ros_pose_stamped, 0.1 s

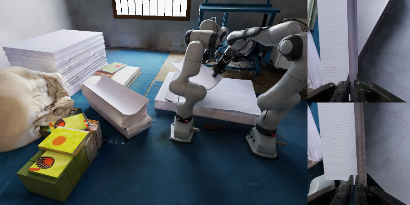R 321 87 324, -30 44 -85, 44 -72 -53, 7. L 521 206 321, -27 47 -84, 43 -73 -54, 8. Camera -1055 219 938, 80 21 -56, 25 -97 -1
right_pose: {position: {x: 0.3210, y: 0.0871, z: 0.3238}, orientation: {x: -0.925, y: -0.262, z: 0.086, w: 0.263}}
right_gripper: {position: 0.0073}
left_pose: {position: {x: 0.5208, y: 0.2062, z: 0.3208}, orientation: {x: -0.927, y: -0.251, z: 0.070, w: 0.271}}
left_gripper: {position: 0.0076}

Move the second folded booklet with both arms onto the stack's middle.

right_pose: {position: {x: 0.2885, y: 0.0696, z: 0.3197}, orientation: {x: -0.949, y: -0.154, z: 0.045, w: 0.271}}
right_gripper: {position: 0.0004}
left_pose: {position: {x: 0.5074, y: 0.1456, z: 0.3185}, orientation: {x: -0.948, y: -0.156, z: 0.046, w: 0.272}}
left_gripper: {position: 0.0001}
